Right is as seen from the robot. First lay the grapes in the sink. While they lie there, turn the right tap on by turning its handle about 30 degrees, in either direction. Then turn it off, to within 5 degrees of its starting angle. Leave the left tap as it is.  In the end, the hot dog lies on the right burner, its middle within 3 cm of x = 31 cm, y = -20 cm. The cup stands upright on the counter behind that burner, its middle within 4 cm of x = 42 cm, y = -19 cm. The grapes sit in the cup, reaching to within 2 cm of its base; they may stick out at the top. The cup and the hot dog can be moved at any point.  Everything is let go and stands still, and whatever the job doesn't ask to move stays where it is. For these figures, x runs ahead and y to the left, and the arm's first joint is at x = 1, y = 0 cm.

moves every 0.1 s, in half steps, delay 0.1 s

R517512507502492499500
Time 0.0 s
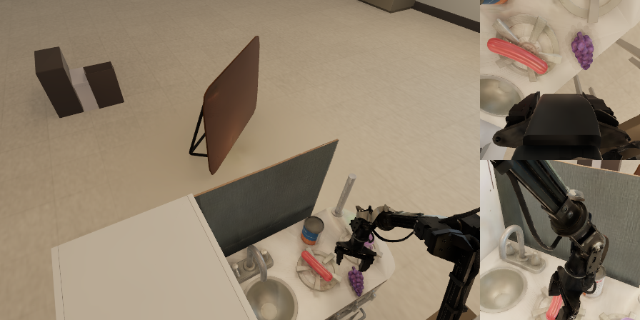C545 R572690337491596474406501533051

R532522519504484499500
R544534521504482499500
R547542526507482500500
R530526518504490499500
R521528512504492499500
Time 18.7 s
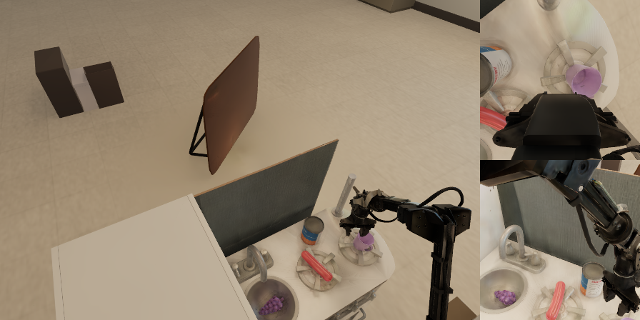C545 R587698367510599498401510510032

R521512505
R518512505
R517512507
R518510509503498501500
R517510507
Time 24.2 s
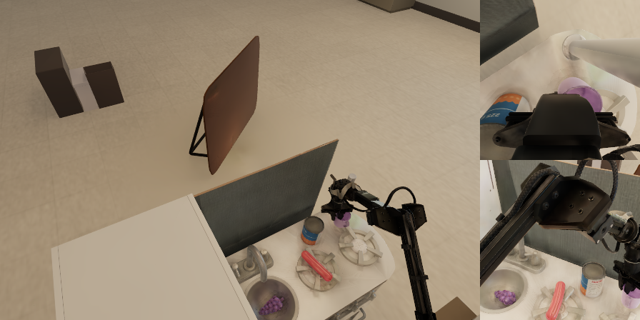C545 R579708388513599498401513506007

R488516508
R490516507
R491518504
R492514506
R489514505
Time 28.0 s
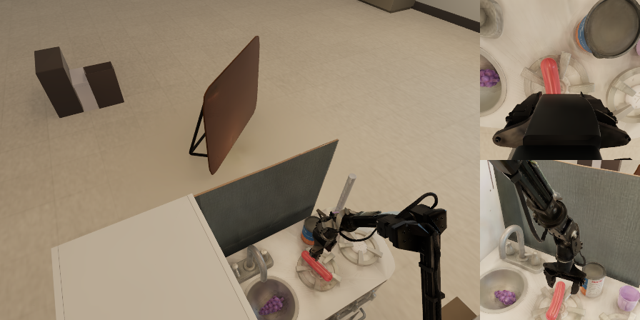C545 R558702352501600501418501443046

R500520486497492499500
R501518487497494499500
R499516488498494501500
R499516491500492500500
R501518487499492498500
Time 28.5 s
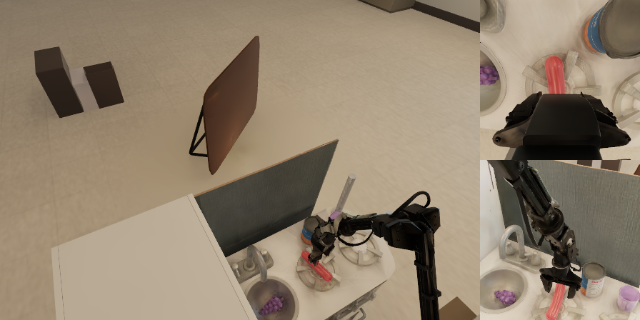C545 R558705350500600500420500440046

R500512490499494498500
R503506493
R502504496
R505504497
R503502498
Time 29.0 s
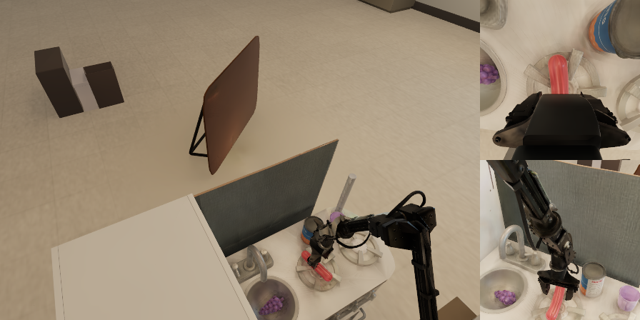C545 R557707349500600500421500439046

R503502498
hold
hold
R501516502
R502534499
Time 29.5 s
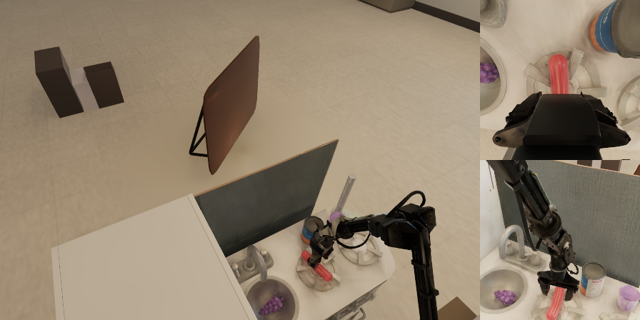C545 R557708349500600500421500438046

R502546499
R499544503500502500500
R501532502
R497512507501500502460
R497500507501500502460
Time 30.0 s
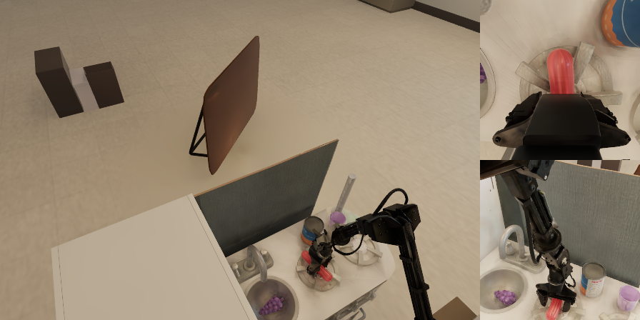C545 R557717347501600498422500437039

R496500505501500502469
R507500510503504501479
R506500513503504501479
R505500511501504502479
R504470509
R504442509
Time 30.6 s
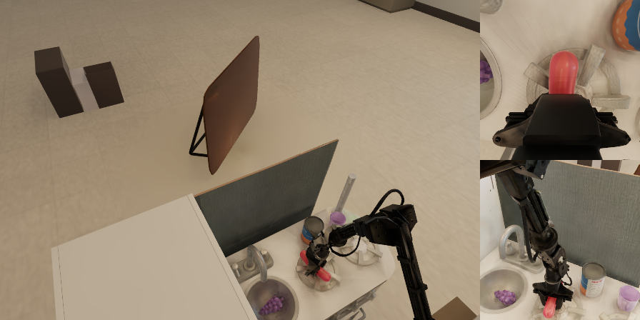C545 R556717346501600497424499435022

R505458507
R503476508
R499494496
R500498493
R499498491
R497498492
R498498494
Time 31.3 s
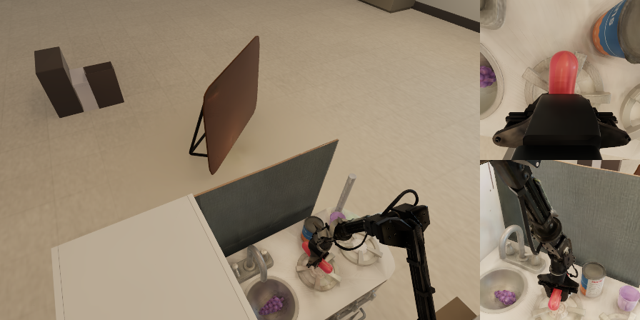C545 R557711349499600501422500438022

R498500494
hold
hold
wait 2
R522500511
R546500521
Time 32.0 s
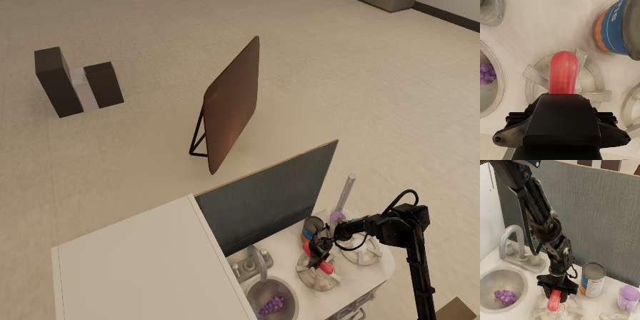C545 R557711348500600499422500437022

R565502528
R574500534
R549500525
R547500526
R560502531
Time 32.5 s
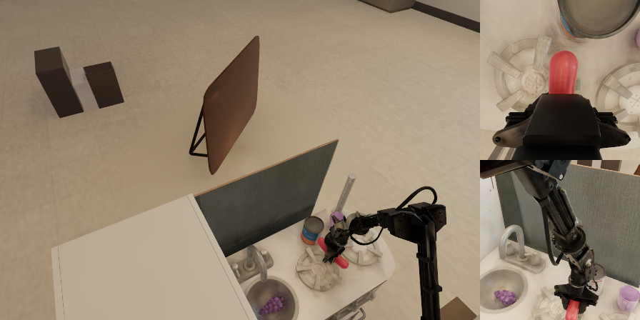C545 R570710353500600499422499437022

R549502525
R553504527
R562504530
R547500526
R553502524
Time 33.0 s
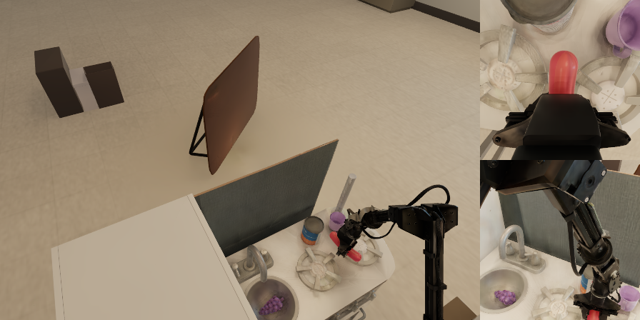C545 R581711358499600499422499438022

R558504528
R548504523
R544506518
R540510519
R540510519
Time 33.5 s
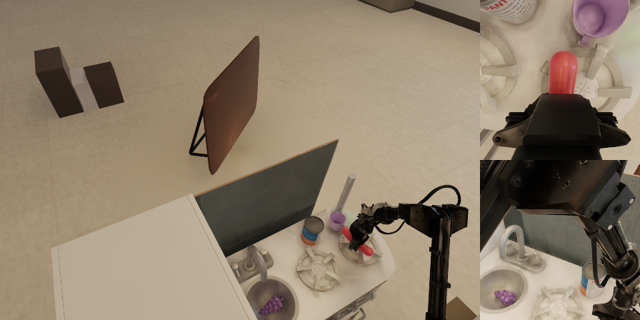C545 R591711363499600499422498438022

R535508515
R525510512
R518514509
R513516505
R513514508
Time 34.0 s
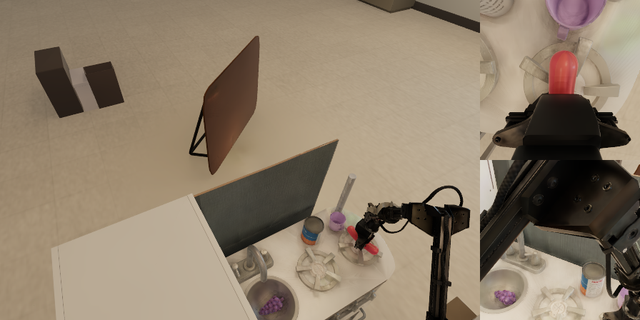C545 R596714365499600498421498438022

R513514508
R515514507
R515510507
R511508505502500499523
R507506503502500499523
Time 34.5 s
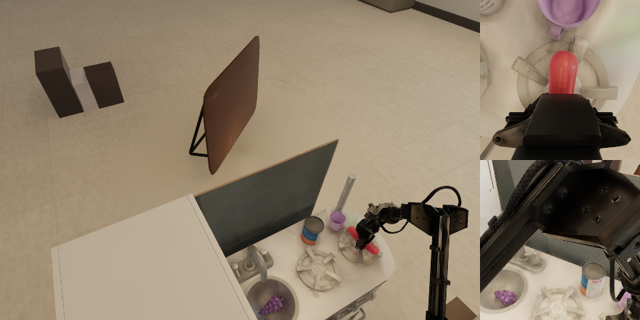C545 R598716366499600498421498438024

R507506503500500500517
R504508499
R507508500
R506508501
R506506501
R506504501
R503504501
R503504501
R504504502
R503504501
hold
R502504499
R503504501
R503502501
hold
R503502501
R504504499
R503504501
R500480500
R498458497501498502500
R486444490502490503500
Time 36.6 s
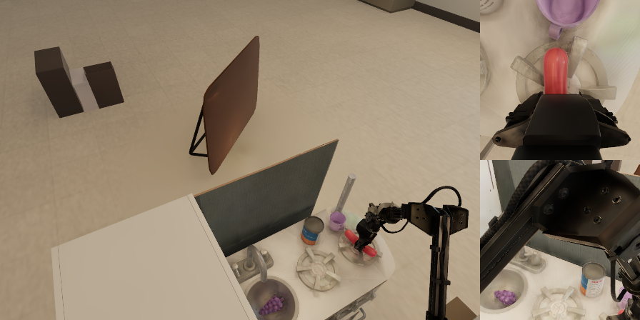C545 R598716366499600498422498437043

R474432487503484505500
R452438480503478508506
R439450472502472511506
R430464468502468511500
R422474469502468511500
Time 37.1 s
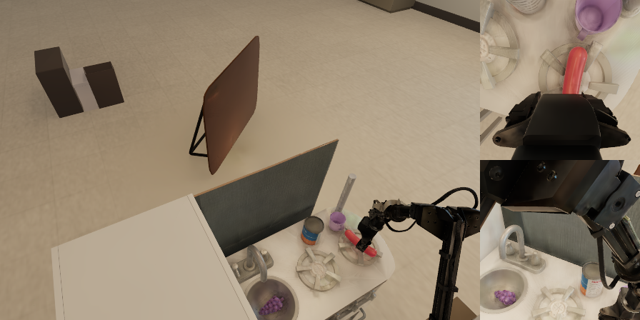C545 R593705361494600499434495425049

R419482464502468511500
R419486464505468511500
R445488477503480508500
R447488476502480506500
R435488469502472511500
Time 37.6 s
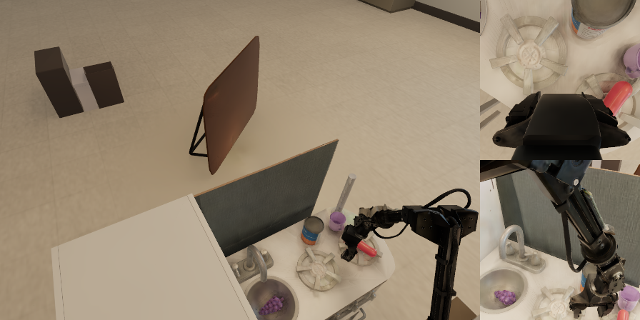C545 R578704354486599498453492412049

R449488475502480506500
R447490476502480506500
R434490468504472509500
R449490475502480506500
R446488471502480506500
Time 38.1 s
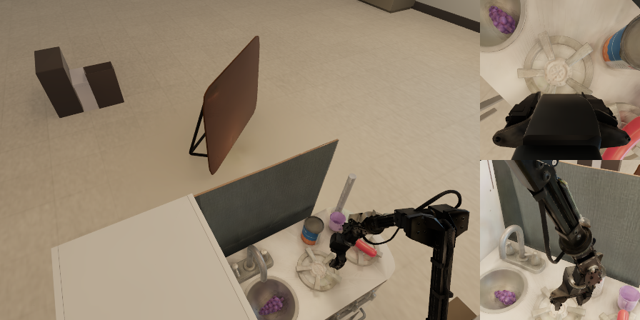C545 R567704348480598496472490405049

R434488468502472511500
R449490475502478506500
R448490470502480506500
R436490464502474511500
R451490471503480508500
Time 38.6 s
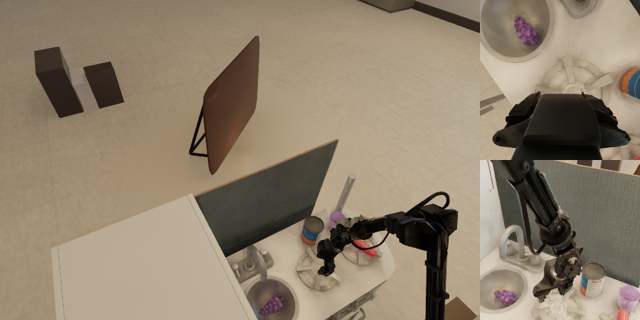C545 R556704343475597493489490401049

R449488472503478508500
R436490464502472511500
R451490471502480506500
R452498470500478507500
R445508465501472509500
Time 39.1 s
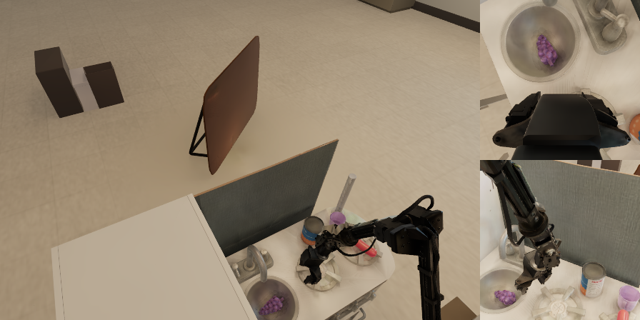C545 R544703338471595490508493401049

R442526462502468511500
R446542464501466512500
R460546470498470508500
R466540479500478507500
R471530483502482506500
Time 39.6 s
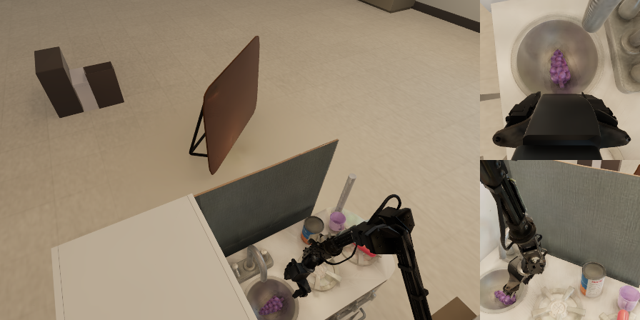C545 R535712331466593483533495406049

R476516487501488504500
R478510489501492504500
R479510490501492504500
R480510489501492504500
R482508491502494503500
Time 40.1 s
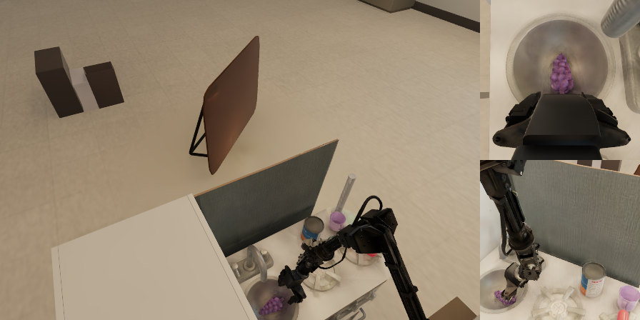C545 R532718330465592481541497409049

R481506494
R481506494499494503500
R483506493499494503500
R484504491501494504500
R486498490
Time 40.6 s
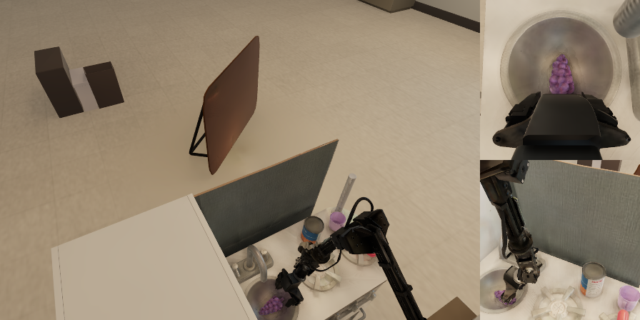C545 R530722329465592481543497410049

R487492495
R485490496
R486490497
R487492495
R487492495
R491492497
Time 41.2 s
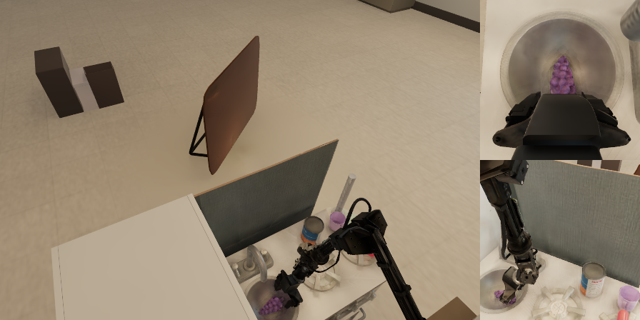C545 R530723328465591480545498411049

R494494499
R497496502
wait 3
R489516498
R477532499
R474546494
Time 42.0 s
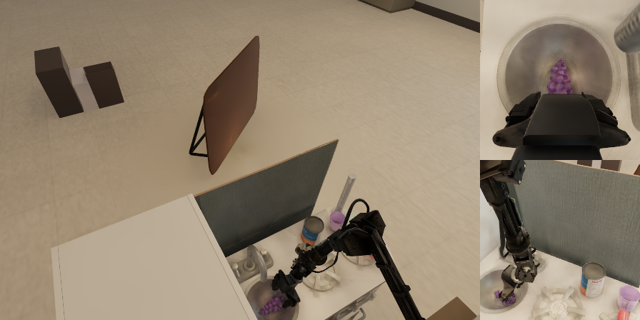C545 R527723329463591481544499410049

R478556486
R489536491501500497460
R501516494501500497460
R502504499500500500466
R503504501500500500466
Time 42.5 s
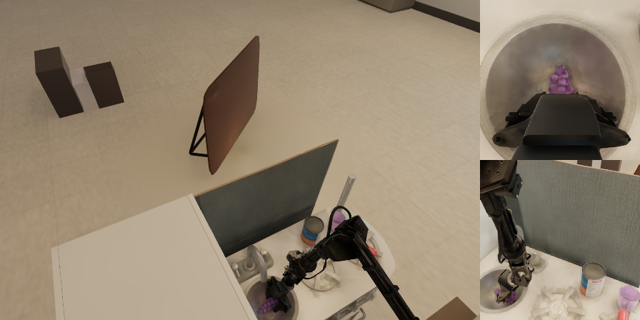C545 R523730327463591480544498410036

R503504501499500498466
R509482503
R513460505
R516444509
R515434511
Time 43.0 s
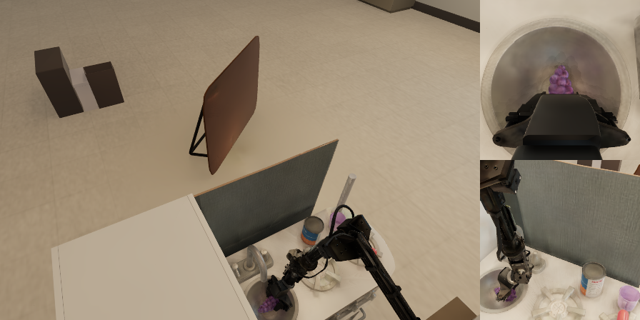C545 R523727327464591481546499411036

R512456506
R511484505
R509498499
R506498498
R506498498
R507498500
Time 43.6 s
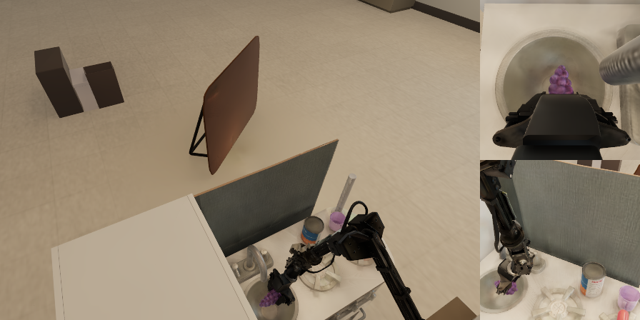C545 R524720329464591482546500411036

R507498500
R504498502
hold
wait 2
R515482507503496493490
R527466515505492487490
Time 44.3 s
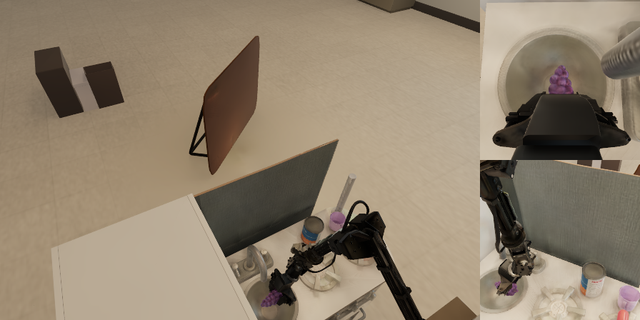C545 R526720328466592481546498411036

R534454525507490485490
R538452530507488485490
R542454532507490485490
R543458534507490483490
R546468539507490483490
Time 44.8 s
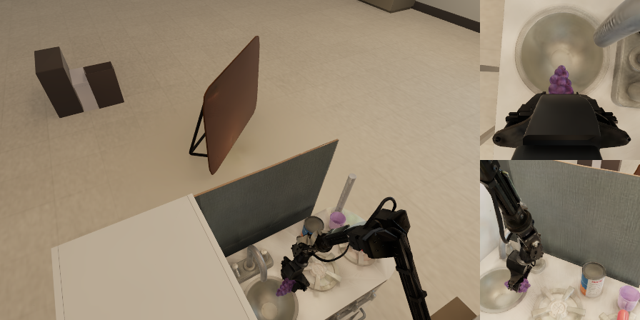C545 R536709334483597482555494417036

R548476542506490484490
R549478546506490484490
R548478552509490484490
R548480552509492484490
R550480551509492484490
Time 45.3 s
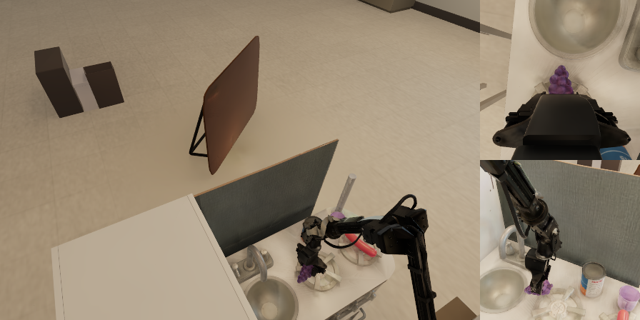C545 R550703343502599485563487423036

R551478552509490484490
R550480551509490484490
R548482552513490484490
R544482553516488484490
R536486553520488486490
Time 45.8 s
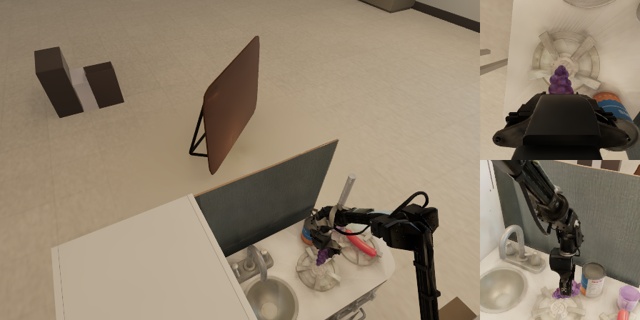C545 R563699355519598493569482429036

R533488555525488487490
R529492556530486487490
R525494558533484487490
R523494555532484490490
R526496552532484490490
